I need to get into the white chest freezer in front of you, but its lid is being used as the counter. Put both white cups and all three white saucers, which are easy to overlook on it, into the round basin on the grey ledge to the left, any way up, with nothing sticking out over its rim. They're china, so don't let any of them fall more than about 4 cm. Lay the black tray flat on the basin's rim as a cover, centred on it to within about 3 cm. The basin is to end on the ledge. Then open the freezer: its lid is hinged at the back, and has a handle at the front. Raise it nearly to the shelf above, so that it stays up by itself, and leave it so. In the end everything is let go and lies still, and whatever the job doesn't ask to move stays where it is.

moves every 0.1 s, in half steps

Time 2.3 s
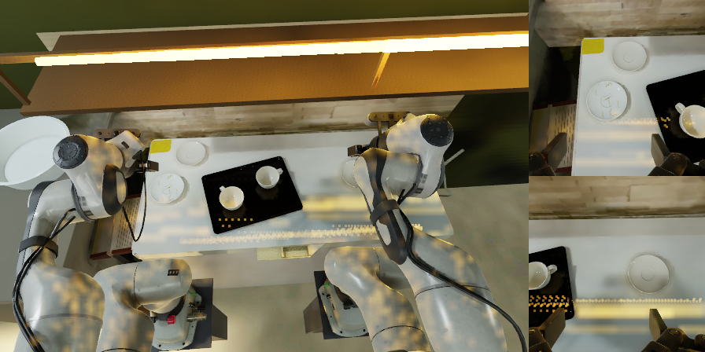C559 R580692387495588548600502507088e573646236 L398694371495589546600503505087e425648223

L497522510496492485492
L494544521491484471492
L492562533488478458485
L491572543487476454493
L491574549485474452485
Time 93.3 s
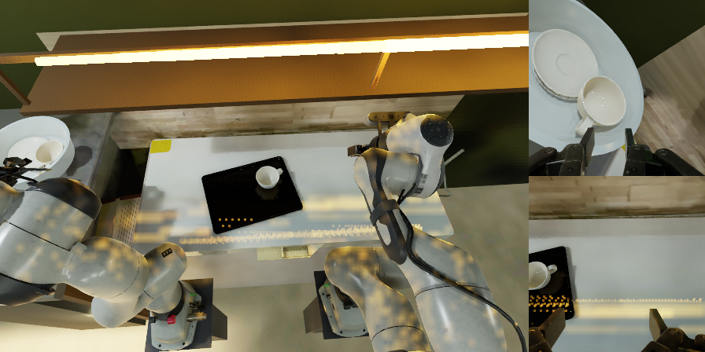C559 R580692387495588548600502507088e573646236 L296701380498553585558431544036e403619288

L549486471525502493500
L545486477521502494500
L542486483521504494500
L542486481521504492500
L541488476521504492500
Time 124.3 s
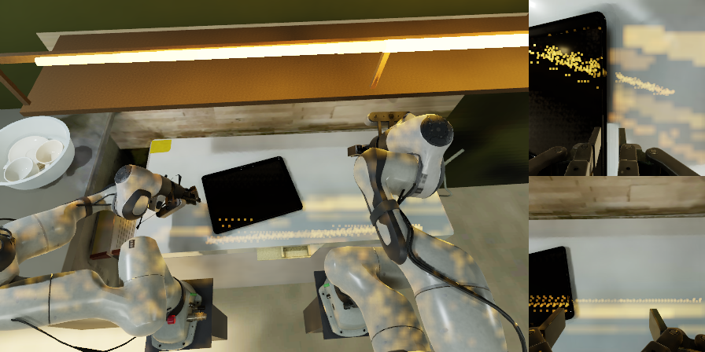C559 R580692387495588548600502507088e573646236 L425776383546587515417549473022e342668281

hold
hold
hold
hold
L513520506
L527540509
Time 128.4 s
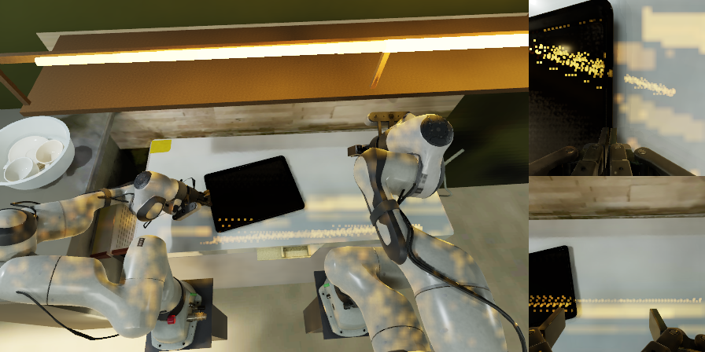C559 R580692387495588548600502507088e573646236 L437787386547587517418550473005e341673298

L495498506
L495498506
L495498506
L495498506
L497498506
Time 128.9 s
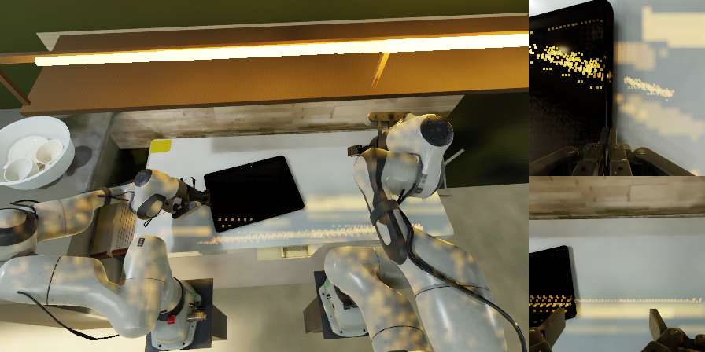C559 R580692387495588548600502507088e573646236 L436787386546588515417548473004e341673299

L500498504
hold
hold
hold
L531498495500490500496
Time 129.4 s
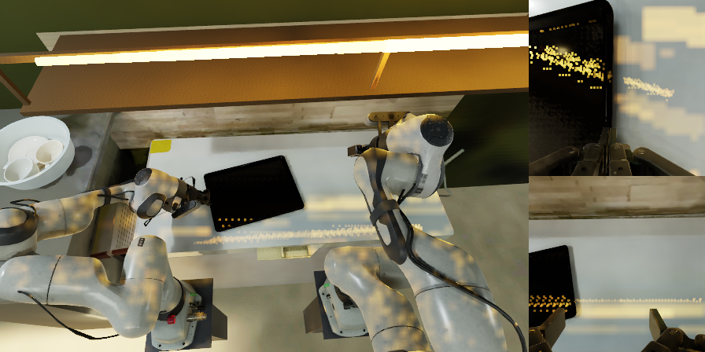C559 R580692387495588548600502507088e573646236 L436787386546588514417548472004e342673300

L560498488500480500496
L586498483502470500496
L579498480502476498497
L580500471500476498500
L578502468500474498500
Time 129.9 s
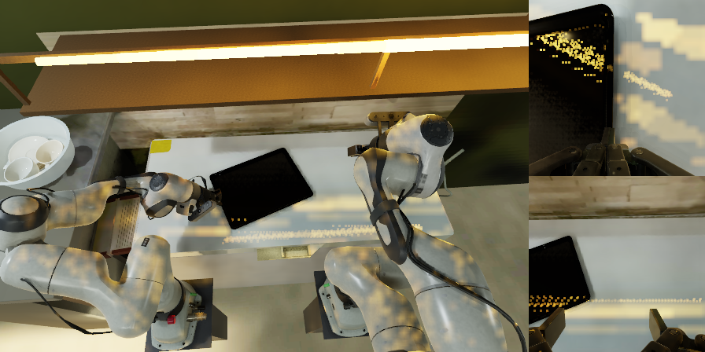C559 R580692387495588548600502507088e573646236 L448786386543588520421547461000e344673308

L582502465502470498500
L568504467500478498500
L500500500500500500500
L500500500
hold
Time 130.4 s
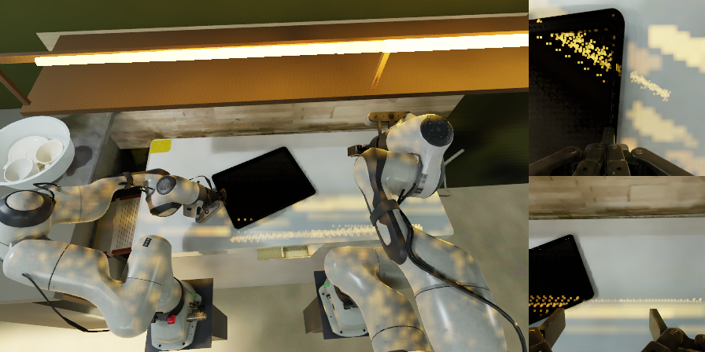C559 R580692387495588548600502507088e573646236 L453786386541588523424547454000e345673312

hold
hold
L500500496
L500500496
L497498492502506496530
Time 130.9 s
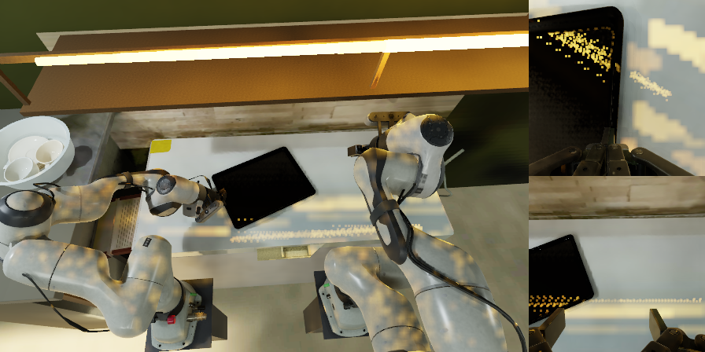C559 R580692387495588548600502507088e573646236 L453786386541588523424547455000e345673312

L493498487503510494530
L488496485505512492523
L480500480505512490511
L483504486503506492500
L489508491503502494500
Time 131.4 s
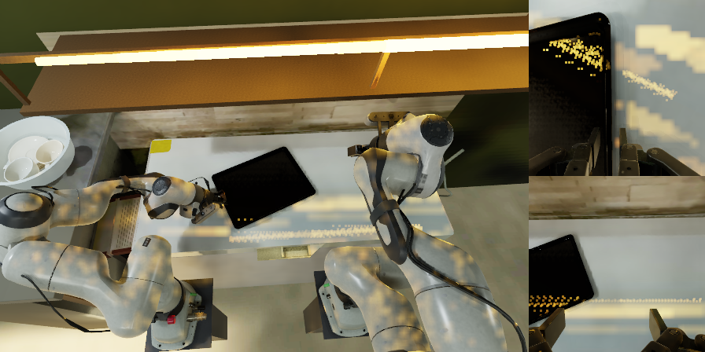C559 R580692387495588548600502507088e573646236 L452786385545587522422550462023e344674310

L499510494
L506512499
L512516503
L515518506
L515518506
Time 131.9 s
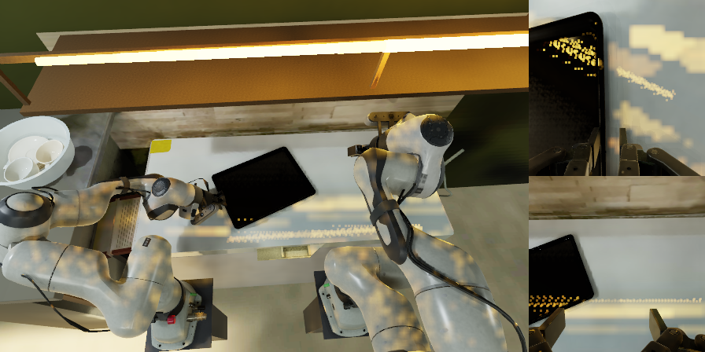C559 R580692387495588548600502507088e573646236 L452788384545587522422550462023e344674310

L516518504
L516518504
L518518504
L518518504
L520518504
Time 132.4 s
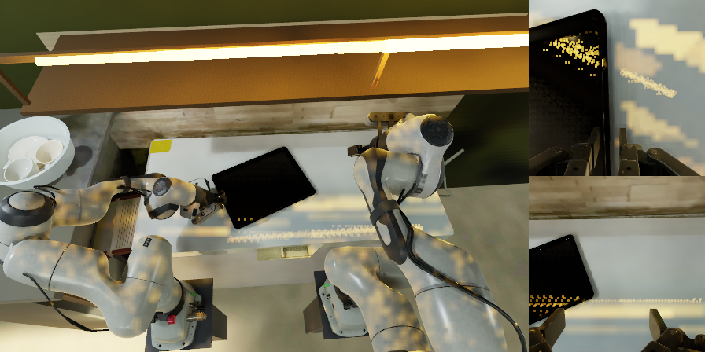C559 R580692387495588548600502507088e573646236 L453788385545586522422551463023e344675312

L520518504
L520518504
L520518504
L518518502
L514518502
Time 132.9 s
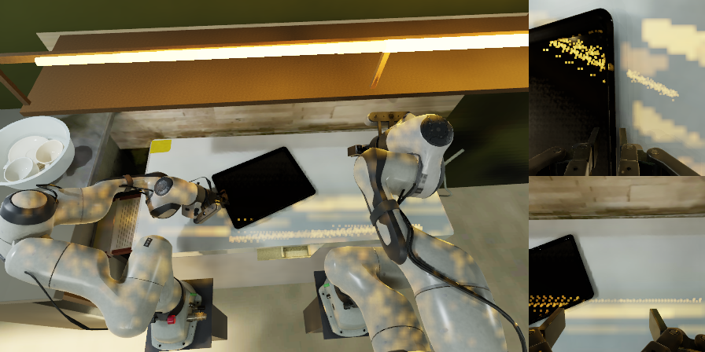C559 R580692387495588548600502507088e573646236 L454788386546586522422551463023e345675313

L512518499
L510518499
L510518499
L508518499
L506518499
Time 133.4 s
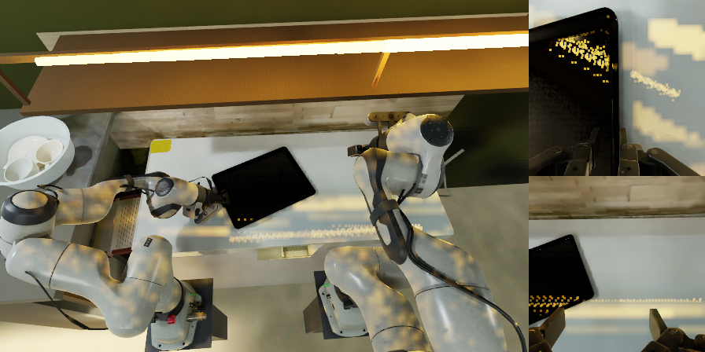C559 R580692387495588548600502507088e573646236 L455787386547585523423552463023e344677313

L504518496
L500518496
L498518496
L498518496
L499518494
L497518494
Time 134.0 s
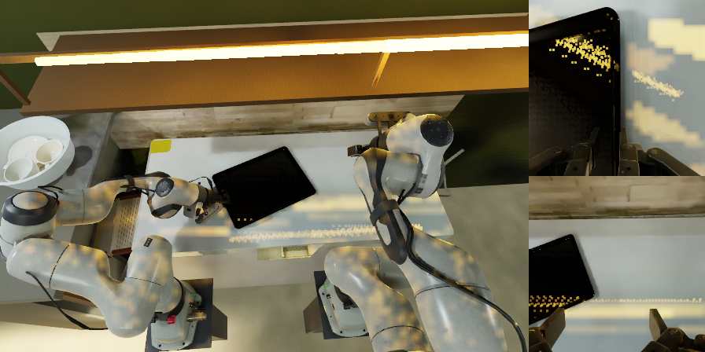C559 R580692387495588548600502507088e573646236 L456787387547585524424553463023e344678313

L497518494498500502476
L497518494498500502476
L497518494498500502477
L500508496498500500492
L500506496500500500492
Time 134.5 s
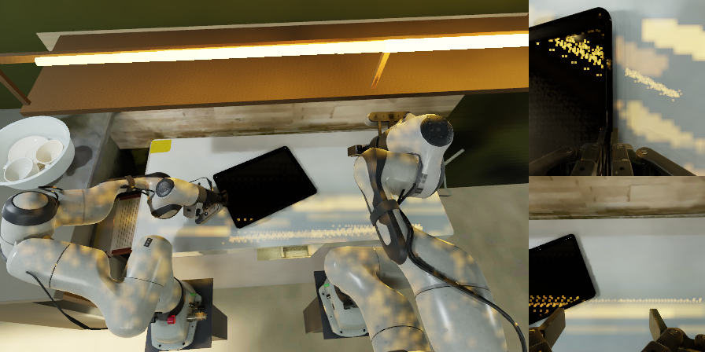C559 R580692387495588548600502507088e573646236 L456788386547585523424552462007e344678313

L500506496500502502492
L500506496
L500506496
L500506496
L500508496
L500506496
L500506496
L500506496
L500506496
L500506496
L500506496
L500506496
L500506496
L500506496
L500506496
L500506496
L500506496
L500506496
L500500496
L500492496
L500486496
L500480496
L505480490500498502492
L512480483500496502492
L523480474500492502492
L532480465500490500492
L541480458500486500492
L547480453500484500492
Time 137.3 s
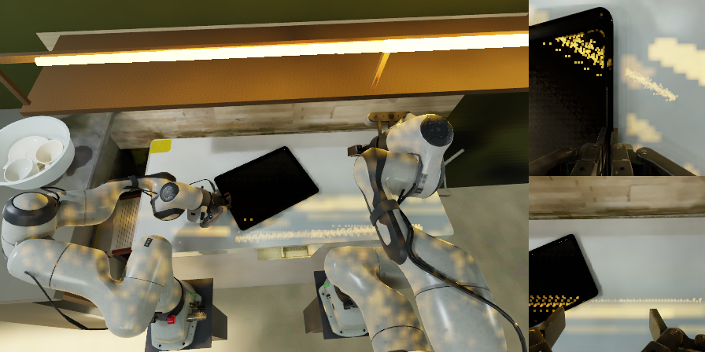C559 R580692387495588548600502507088e573646236 L460788383545586525426551457008e343681314

L556480446500482500492
L561480442500480498492
L567480439500478498492
L571480435500476498492
L578480434500476498492
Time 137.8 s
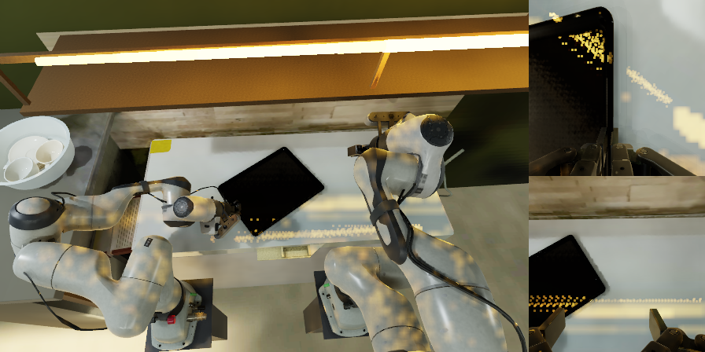C559 R580692387495588548600502507088e573646236 L469788375541586531431551448008e342688314

L584480433500474498492
L564480449500482498492
L566480449500482498492e526516557
L566480447502482498492e538506573
L556480452502484498492
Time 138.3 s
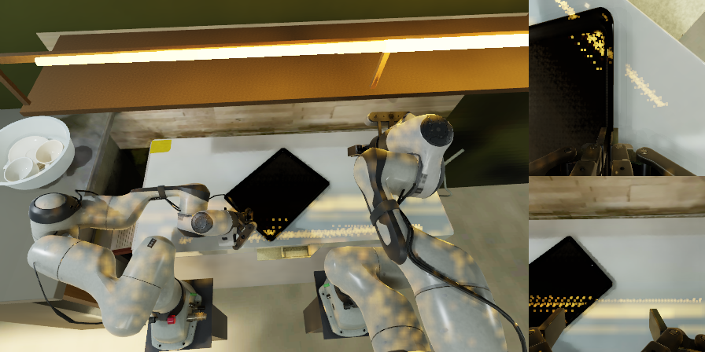C559 R580692387495588548600502507088e573646236 L483788366535586537441551437008e346699325

L562480445502482500492
L567480441502480500492e568492598
L556480450502484498492e563480583
L560480446502482498492
L563480443502480498492
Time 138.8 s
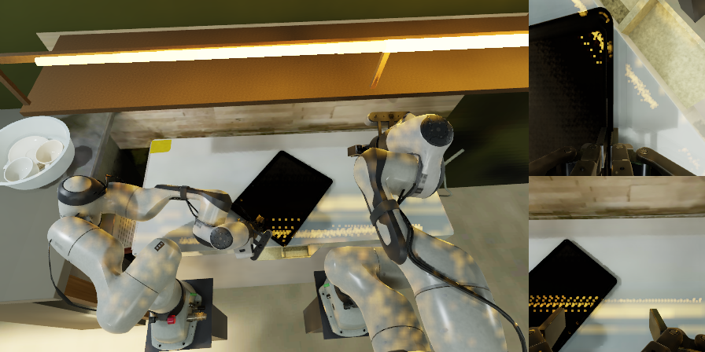C559 R580692387495588548600502507088e573646236 L494788357530586541450551430008e359700342

L563480439502476498492e614486601
L566480433502474498492e632484601
L560480432500474500492
L551480435500472500492
L537480438498472500492e628470562
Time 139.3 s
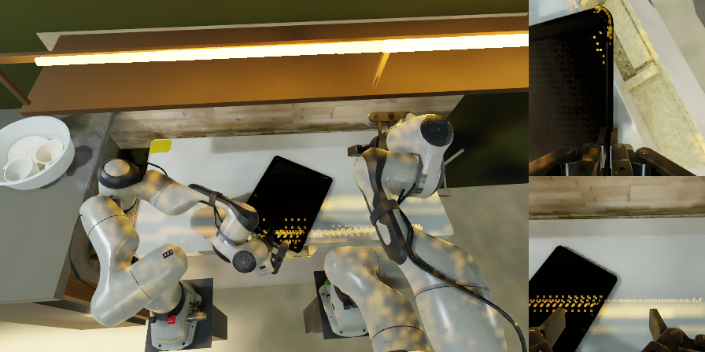C559 R580692387495588548600502507088e573646236 L504788347523585548462553424007e380702358

L523484440496472500492e618462547
L502484442496472500493
L486484446498470502493
L465484448498470502492e569444516
L454484447498470502492e559438511
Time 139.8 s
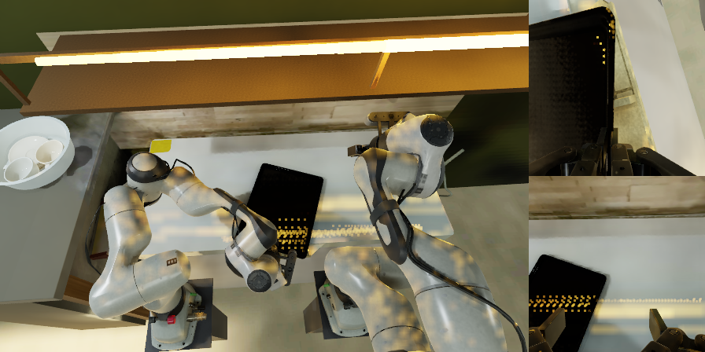C559 R580692387495588548600502507088e573646236 L508788336514585550478552418007e401701365

L439484449498470502492
L427482454502470502492
L412480458502470502492e520426500
L404480457502472502492e508422497
L397482463502474502492
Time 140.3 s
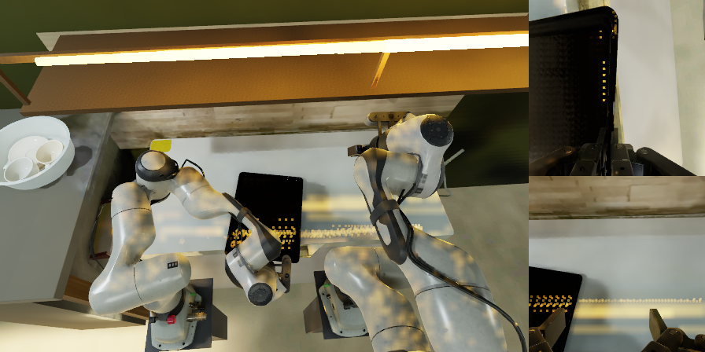C559 R580692387495588548600502507088e573646236 L498788326503587550497550413008e408699367

L401482469504478502492
L416482479504484502492e495422493
L439486487504490502492e497424494
L456490497504496502492
L468492500
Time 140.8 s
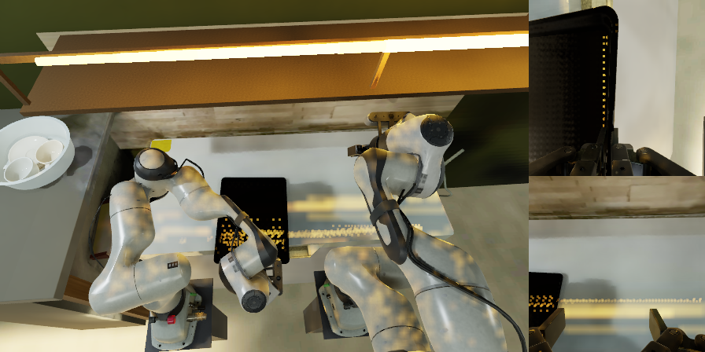C559 R580692387495588548600502507088e573646236 L490788323498586550505550414008e409696366

L472496499
L474496495502502502528
L476496495502502502528e505436494
L476496495502502502528e505436494
L476494495502504502518
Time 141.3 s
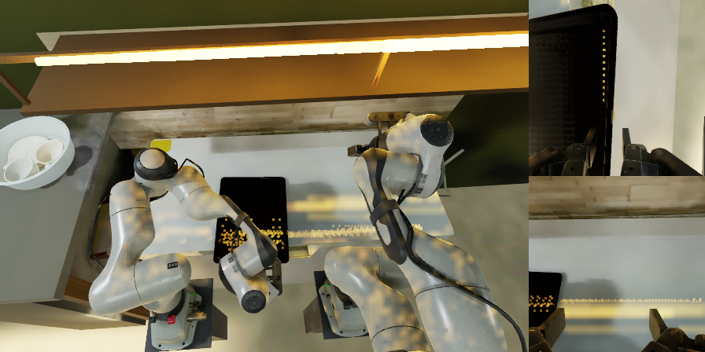C559 R580692387495588548600502507088e573646236 L489789323498586551506551414033e409695366

L478494496502504502506
L478492496
L480490502
L485488510506504501500
L490488517508502501500
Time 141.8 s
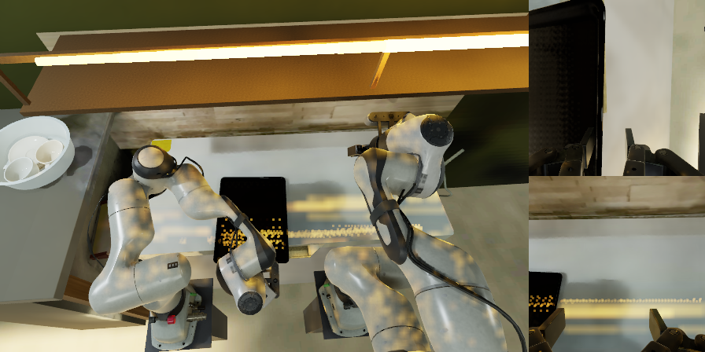C559 R580692387495588548600502507088e573646236 L487789321498587549504549413036e409690366

L496490518506502501500
L498494514
L501498506
L501478488
L503456472
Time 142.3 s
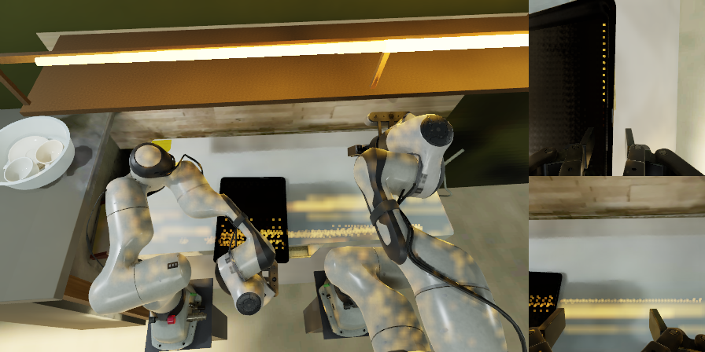C559 R580692387495588548600502507088e573646236 L486787322498586551503551414036e410685365

L505460474
L504472484
L501490492
hold
hold
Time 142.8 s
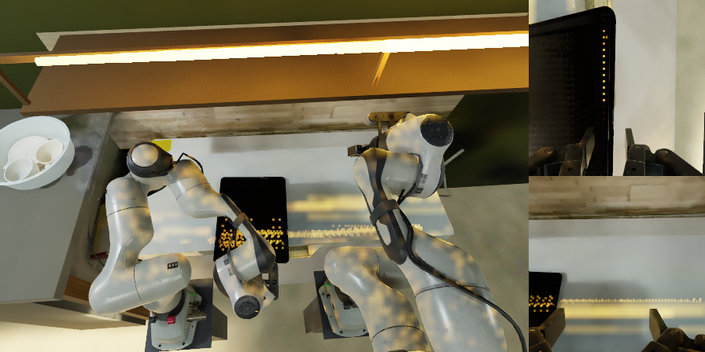C559 R580692387495588548600502507088e573646236 L486782320499586552503552414036e410684365

hold
L502502496
L505502492
L505502492
L505504492
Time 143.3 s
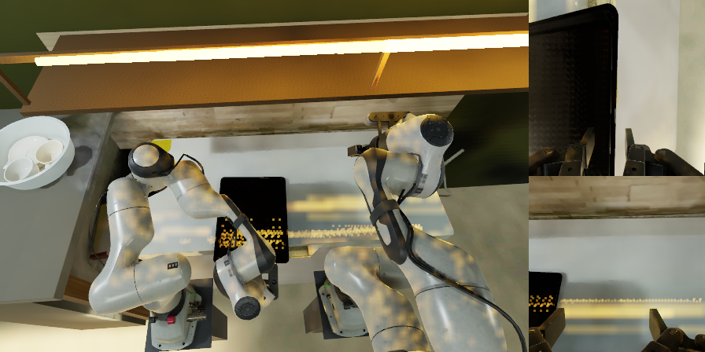C559 R580692387495588548600502507088e573646236 L486782320498585552503552415036e411685366

L504504496e504510502
L504504500
L502504504
L500502504
hold
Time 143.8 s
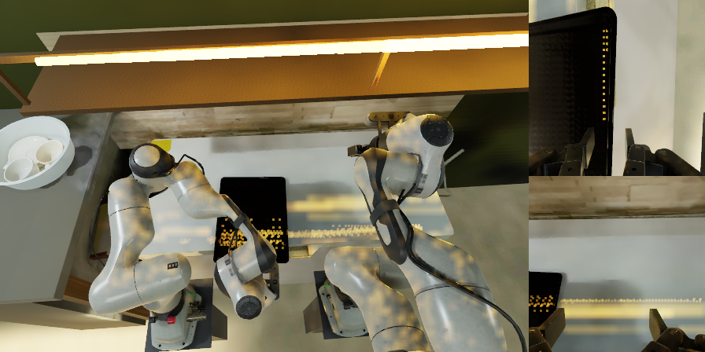C559 R580692387495588548600502507088e573646236 L487782319498586551504551414036e412687366

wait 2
L496506502518502502500
L496510502534502502500
L498510500548502501500
L508508499559506498500
L518504504563508497500
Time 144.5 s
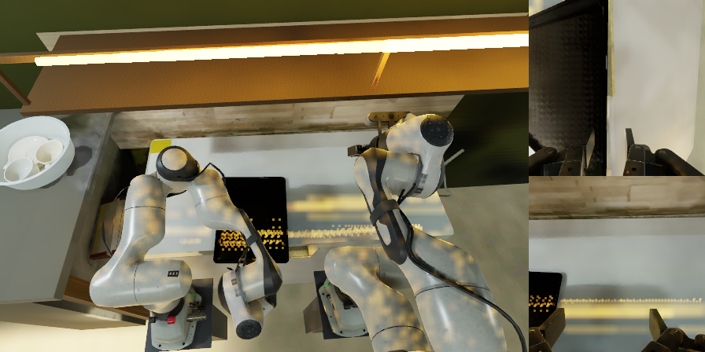C559 R580692387495588548600502507088e573646236 L483785317494575566502567425036e432689364

L519502508563508495500
L515500514563506495500e701494409
L508498517561504497500e676508403
L506498517561504497500
L506498515559504498500
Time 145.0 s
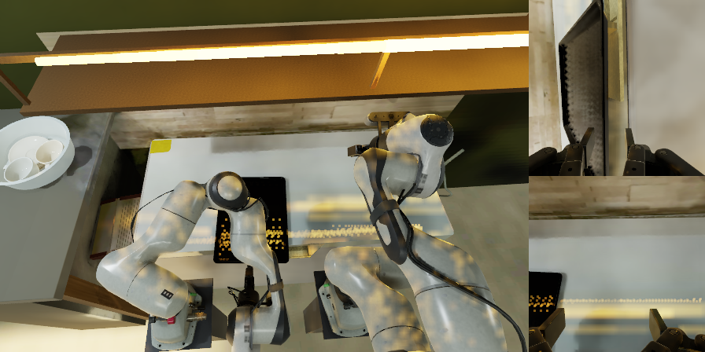C559 R580692387495588548600502507088e573646236 L484787318499544590500590456036e468694349

L503500508557502498500
L498506502556500500500
L492512495554498500500e589574389
L489518493554498500500e577576386
L491514507540500500500
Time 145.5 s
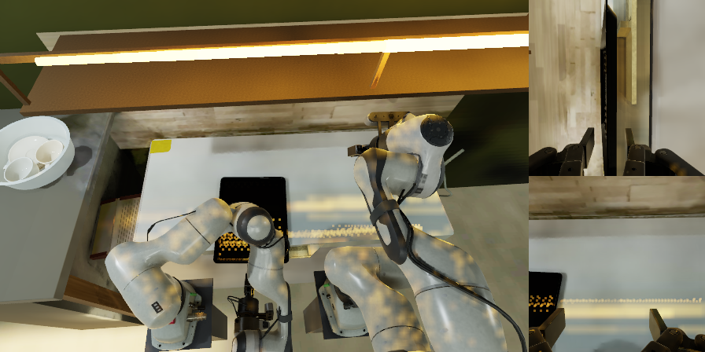C559 R580692387495588548600502507088e573646236 L484788318501511599500599489036e485703331

L497506524524500501500
L496500538510498499500
L493494547504496498500e494466513
L493492547e492458515
L497494546
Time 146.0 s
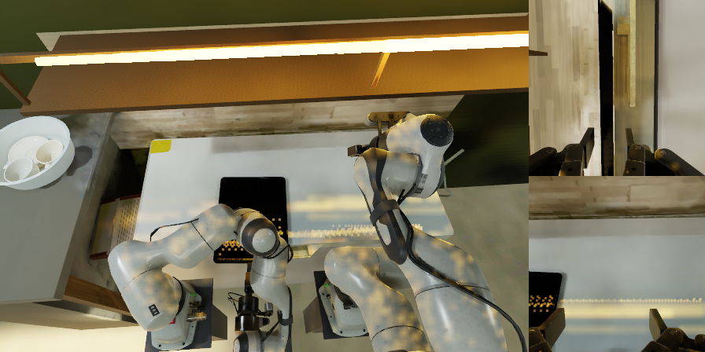C559 R580692387495588548600502507088e573646236 L484789322500502600499600498036e488705326

L500494538
L500494534
L498496534
L498498536
L496498536
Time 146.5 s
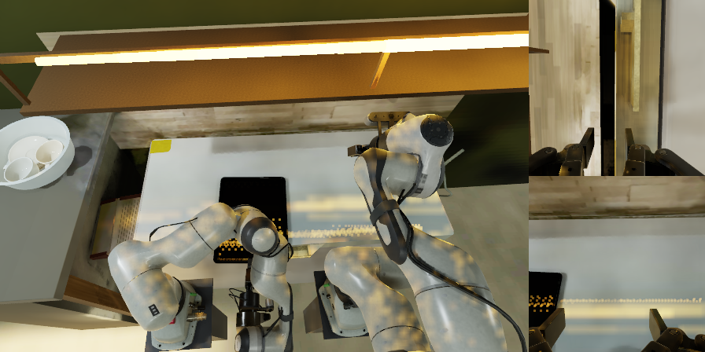C559 R580692387495588548600502507088e573646236 L484789325499501600500600499036e488703326

L498498532494502499500
L499498526494504499500e493462513
L500498522494504501500e495464511
L500498520494506501500
L500496518494506501500
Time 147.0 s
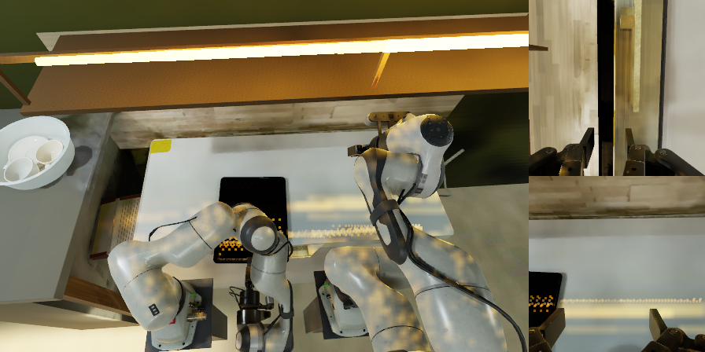C559 R580692387495588548600502507088e573646236 L483789327498501600500600499036e488701327

L502496518494506501500
L502494516496506502500
L503494512
L501498508
hold
